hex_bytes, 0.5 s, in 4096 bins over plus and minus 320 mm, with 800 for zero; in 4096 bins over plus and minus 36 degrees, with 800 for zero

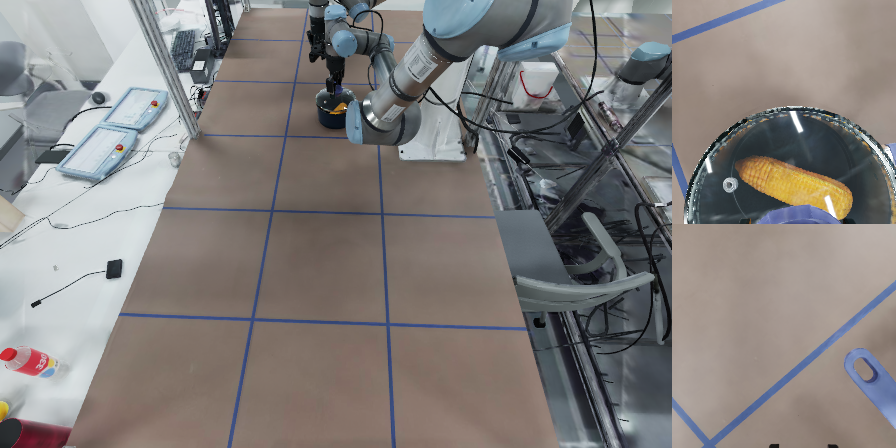R -72 842 1520, 0 100 0, 74 0 -68, 36. L -3 869 1279, 0 100 0, 38 0 93, 63. Camera 1000, 0 82 57, 100 0 0

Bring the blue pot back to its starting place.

80080080080080080099680480181A800800800BF4
